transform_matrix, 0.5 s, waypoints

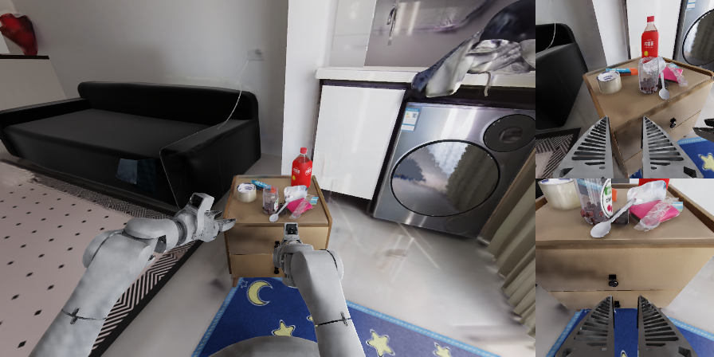R 591 -37 251, 71 0 -70, 0 -100 0, 40. L 621 177 384, 80 -33 -50, -45 -88 -14, 54. Base. Camera 36 24 879, 87 1 -50, 1 -100 0
right matrix: 0.704 0.000 0.710 0.591 -0.004 -1.000 0.003 -0.037 0.710 -0.005 -0.704 0.251; gripper: 0.040
left matrix: 0.394 -0.447 0.803 0.621 -0.338 -0.883 -0.326 0.177 0.855 -0.144 -0.499 0.384; gripper: 0.054
base: 0.000 0.000 0.000

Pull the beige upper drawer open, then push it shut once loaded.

right matrix: 0.743 0.003 0.670 0.626 0.003 -1.000 0.000 -0.002 0.670 0.002 -0.743 0.241; gripper: 0.042
left matrix: 0.377 -0.500 0.779 0.663 -0.381 -0.851 -0.361 0.167 0.844 -0.161 -0.512 0.383
